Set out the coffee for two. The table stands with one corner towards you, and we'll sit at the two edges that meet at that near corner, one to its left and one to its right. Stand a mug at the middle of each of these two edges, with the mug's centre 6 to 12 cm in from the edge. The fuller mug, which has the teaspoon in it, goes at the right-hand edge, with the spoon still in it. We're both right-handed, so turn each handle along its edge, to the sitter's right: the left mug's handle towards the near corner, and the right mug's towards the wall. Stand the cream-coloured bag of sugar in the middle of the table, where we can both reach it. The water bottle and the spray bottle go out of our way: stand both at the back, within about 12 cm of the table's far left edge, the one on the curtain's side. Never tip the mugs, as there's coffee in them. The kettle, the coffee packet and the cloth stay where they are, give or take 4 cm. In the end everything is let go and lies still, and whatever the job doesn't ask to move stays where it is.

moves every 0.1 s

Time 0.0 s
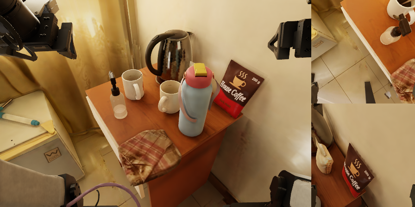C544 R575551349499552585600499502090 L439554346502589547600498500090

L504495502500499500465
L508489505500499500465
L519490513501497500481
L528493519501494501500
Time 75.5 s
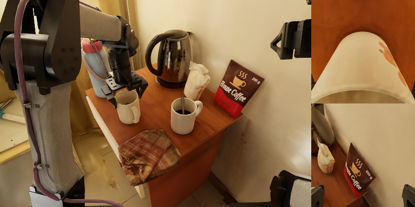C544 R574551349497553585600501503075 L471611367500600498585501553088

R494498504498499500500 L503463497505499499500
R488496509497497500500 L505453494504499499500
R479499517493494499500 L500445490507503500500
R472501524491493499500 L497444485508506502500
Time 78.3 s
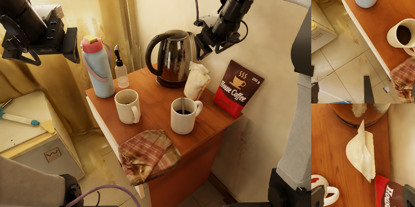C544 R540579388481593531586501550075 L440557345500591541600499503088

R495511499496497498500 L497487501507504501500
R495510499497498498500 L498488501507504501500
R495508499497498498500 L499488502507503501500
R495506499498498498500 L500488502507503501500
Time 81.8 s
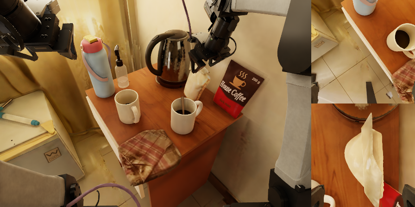C544 R537594390482595525585502553074 L439554346500589547600500499089

R494529512503499500500
R494525511504499500500
R495523509
R497521507
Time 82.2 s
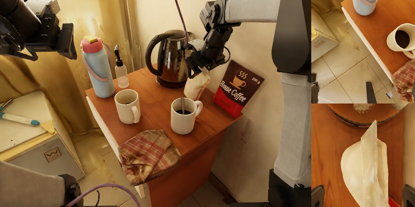C544 R536600392482595527584501554074 L439554346500589547600500499089

R498518506
R499516505
R499513503
R499513502
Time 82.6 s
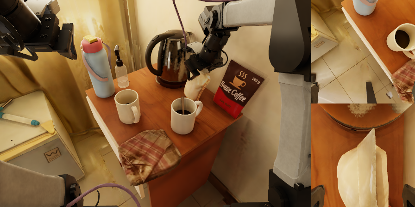C544 R535603394482594528584500554074 L439554346500589547600500499089

R498514501
R498516501
R499516500
R500512499
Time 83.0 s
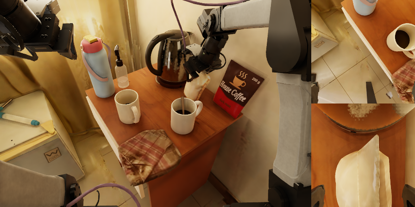C544 R535606395482594528584500554074 L439554346500589547600500499089

R500509499
R500507499
R500507498
R501507498
R501507498
R501507498
R501507498
R501507498
R501507498
R501507498
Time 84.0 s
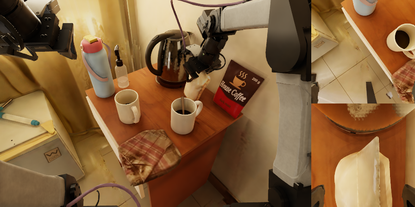C544 R535606395482594528584500554074 L439554346500588547600500499089

R501507498
R500505498
R500502499
hold
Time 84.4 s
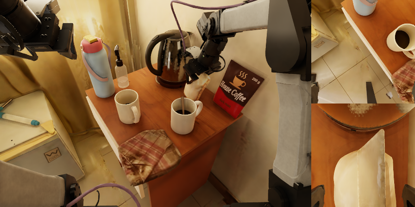C544 R535608394482594528584500554074 L439554346500588547600500499089

hold
hold
R500500500500500501495
R500499500500500501495
R500499500500500501490
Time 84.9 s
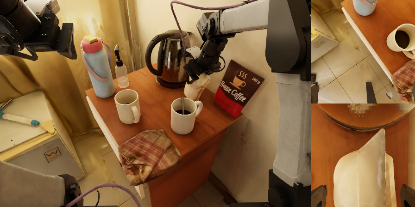C544 R535608394482594528584500554068 L439554346500588547600500499089

R500499500500500501490
R500499500500500501490
R500499500500500501490
R500499500500500501490
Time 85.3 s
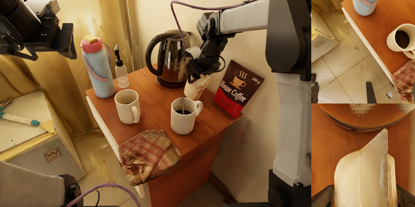C544 R535608394482594528584500554054 L439554346500588547600500499089

R501499500500501500490
R501499501500501500490
R501499500500500500490
R501499500500500500490
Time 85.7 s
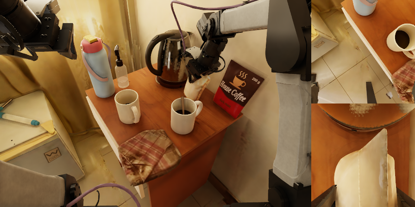C544 R535608394481594528584501554047 L439554346500588547600500499089

R501499500500500500490
R501499501500500500490
R501499501500500500495
R501499501500500500495
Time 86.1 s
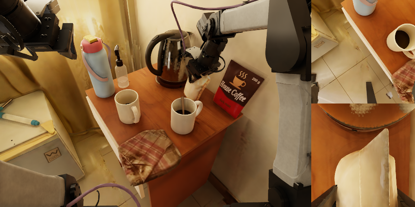C544 R535608394481594528584501554046 L439554346500588547600500499089

R500499500500500500495
R500499500500500500505
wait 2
R500485502502500500500
R499471504503500501500
R494458492504496502500
R489446481506491502500
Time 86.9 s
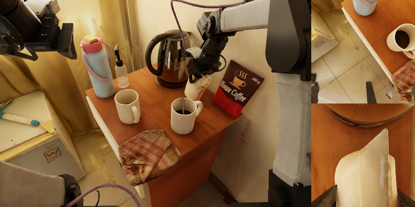C544 R535607392482595524584502555046 L439554346500588547600500499089

R477443478508486503500
R465440477509481504500
R459448479509480504500
R454460486507479504500
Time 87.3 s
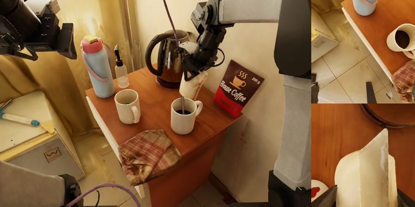C544 R527598384478595522574501567046 L439554346500588547600500499089

R453465494506479504500
R451464501507480505500
R449474509507481505500
R449487509505482504500
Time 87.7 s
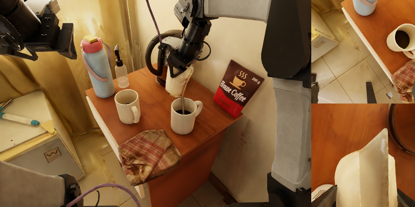C544 R513593384473594520560500580046 L439554346500588547600500499089

R452495508503483503500
R455500510503484503500
R458499512504486504500
R467494512505489505500
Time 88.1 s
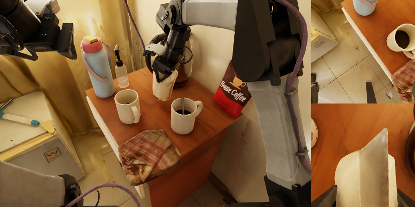C544 R501600387472595515549501587046 L439554346500588547600500499089

R478497508504493505500
R486498505504495504500
R489500506504496504500
R489500506504497504500
